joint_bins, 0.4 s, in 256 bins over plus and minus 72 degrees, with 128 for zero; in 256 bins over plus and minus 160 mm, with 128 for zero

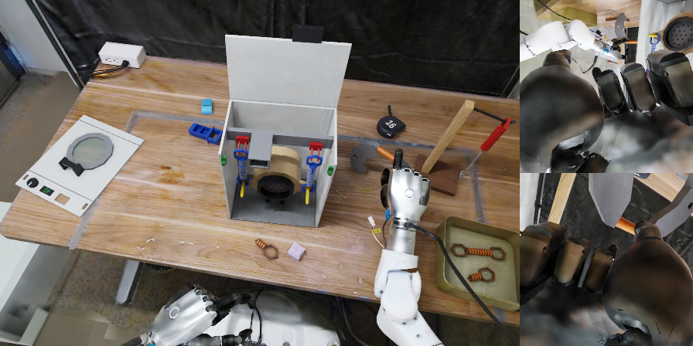R joints -63 -36 -29 -99 -59 -38 -45, 582 -263 149, 92 8 -39, -40 29 -87, 38, tips 2 -133 245, 3 -180 244, 13 -140 144, 30 -147 140, 45 -146 123. L joints 119 48 6 -128 61 -23 44, 178 29 172, 25 -85 -46, 87 -2 50, 36, tips -42 136 239, -41 180 239, -17 145 148, 0 152 138, 18 158 127. Camera 38 -11 887, 54 7 -84, 14 -99 0

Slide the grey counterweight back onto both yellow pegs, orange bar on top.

137 132 126 140 130 134 126 107 128 128 128 128 128 128 128 128 128 128 128 128 128 128 128 128 128 128 128 128 128 128 103 128 128 128 128 128 128 128 128 128 128 128 128 128 128 128
